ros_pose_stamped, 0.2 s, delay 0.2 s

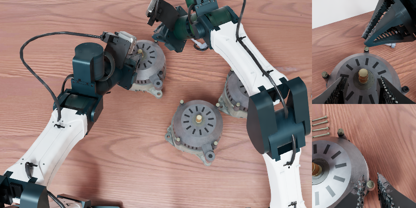R 481 73 158, 23 72 -65, 95 -31 -2, 15. L 400 131 192, 77 -41 -49, -47 -88 -1, 29. Camera -3 1 921, 35 8 -93, 5 -100 -7
right_pose: {position: {x: 0.4813, y: 0.0733, z: 0.1585}, orientation: {x: -0.739, y: -0.530, z: -0.333, w: 0.250}}
right_gripper: {position: 0.0153}
left_pose: {position: {x: 0.4001, y: 0.1305, z: 0.1923}, orientation: {x: 0.835, y: -0.214, z: 0.492, w: 0.119}}
left_gripper: {position: 0.0294}

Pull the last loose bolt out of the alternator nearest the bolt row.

right_pose: {position: {x: 0.4817, y: 0.0743, z: 0.1500}, orientation: {x: -0.738, y: -0.530, z: -0.334, w: 0.249}}
right_gripper: {position: 0.0159}
left_pose: {position: {x: 0.4127, y: 0.1223, z: 0.1690}, orientation: {x: 0.844, y: -0.214, z: 0.477, w: 0.122}}
left_gripper: {position: 0.0296}
